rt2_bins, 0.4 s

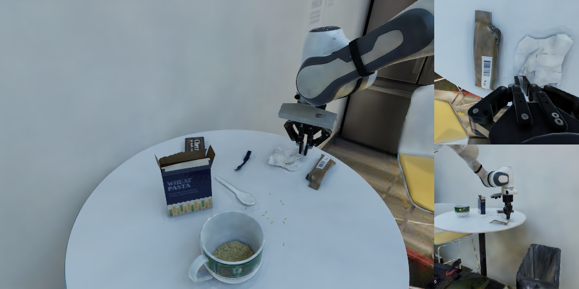R 579 -256 32, 0 -2 -100, 100 1 0, 8. Camera 434 443 508, 45 -70 -55, -85 -52 -3

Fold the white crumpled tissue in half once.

0 128 128 129 128 129 127 189
